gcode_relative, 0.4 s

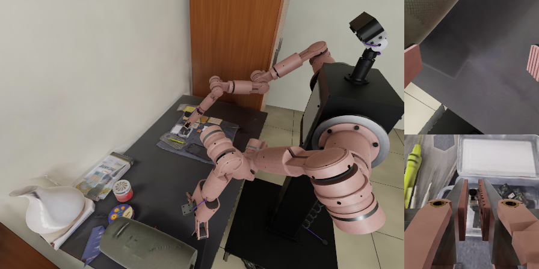R 637 -83 52, 59 7 -81, 11 -99 -1, 9. L 335 451 130, 30 3 -95, 62 -77 17, 81. Camera 178 738 759, 30 -72 -63, -92 -38 0

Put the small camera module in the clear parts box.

T1 G91 G1 X-0.7 Y-0.3 Z-12.0 A0.0 B0.2 C-0.1 S5.6
